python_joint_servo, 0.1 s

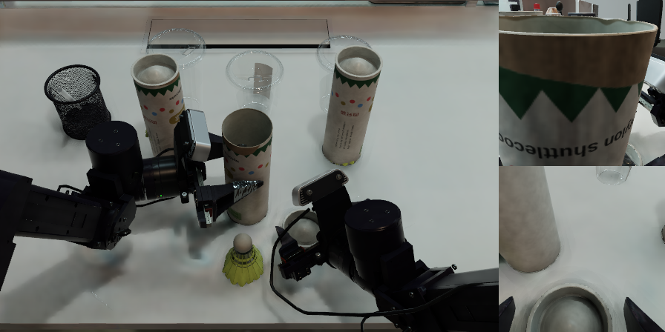R joints 32 104 39 36 1 -1, 385 -63 40, 73 46 -50, 53 -85 -1, 79. L joints -17 125 62 57 61 6, 427 18 116, 22 -98 -5, -98 -22 0, 65. Camera -4 9 702, 59 1 -81, 1 -100 -1
right.servo_j([0.552, 1.819, 0.685, 0.632, 0.014, -0.017])
right.gripper.move(0.079)
left.servo_j([-0.298, 2.174, 1.085, 0.991, 1.062, 0.112])
left.gripper.move(0.065)

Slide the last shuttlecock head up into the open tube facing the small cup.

right.servo_j([0.613, 1.633, 0.673, 0.438, 0.006, -0.020])
right.gripper.move(0.080)
left.gripper.move(0.024)
